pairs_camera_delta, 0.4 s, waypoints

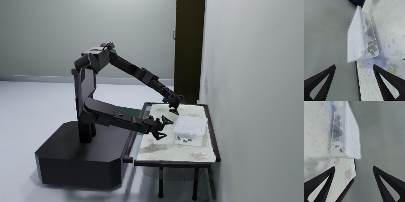R 99 167 1595, 86 14 49, 38 -82 -44, 95. L 204 55 1906, 43 58 -70, -38 81 44, 96. Camera 828, 0 -94 -34

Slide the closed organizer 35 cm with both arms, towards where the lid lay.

R: position x=-1 y=-1 z=+0 rotation rx=+0.1 ry=+0.4 rz=+0.4 grip=+1 | L: position x=+0 y=-1 z=+0 rotation rx=-0.2 ry=-0.2 rz=-0.1 grip=+1
